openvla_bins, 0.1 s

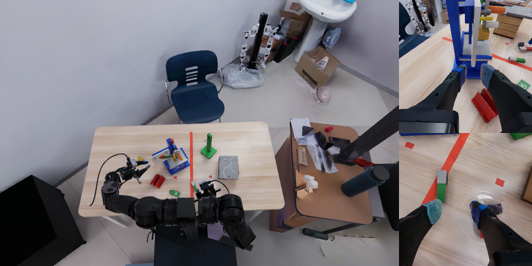R 16 320 1328, -29 -24 93, 91 -37 19, 37. L -284 174 1271, 83 -31 47, 52 75 -41, 18. Camera 1368, 0 -50 -87

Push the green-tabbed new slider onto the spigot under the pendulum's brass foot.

122 131 133 133 125 128 108 128 128 128 128 128 128 50
